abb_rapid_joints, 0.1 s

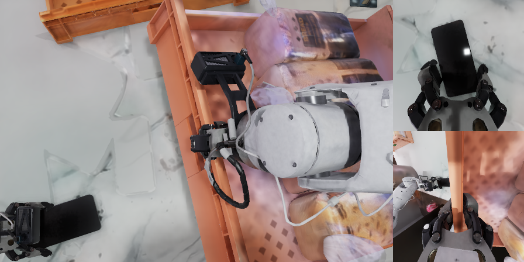R joints -132 66 133 -119 93 23 2, 376 -6 310, 27 45 -85, 5 -89 -45, 18. L joints 45 -35 -6 -55 101 -35 51, 308 334 15, -1 -70 -72, -99 10 -8, 86. Camera 230 25 970, 24 -4 -97, -17 -99 0
T_ROB_R: MoveAbsJ [-131.7,66.1,133.1,-118.5,93.1,23.2,2.1], vmax, fine, tool0;
T_ROB_R: g_MoveTo 17.6;
T_ROB_L: MoveAbsJ [44.8,-34.5,-5.6,-55.1,101.0,-35.0,50.8], vmax, fine, tool0;
T_ROB_L: g_MoveTo 85.9;

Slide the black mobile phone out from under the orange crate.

T_ROB_R: g_MoveTo 0.5;
T_ROB_L: MoveAbsJ [44.6,-34.7,-5.1,-54.1,101.8,-34.8,51.3], vmax, fine, tool0;
T_ROB_L: g_MoveTo 77.8;
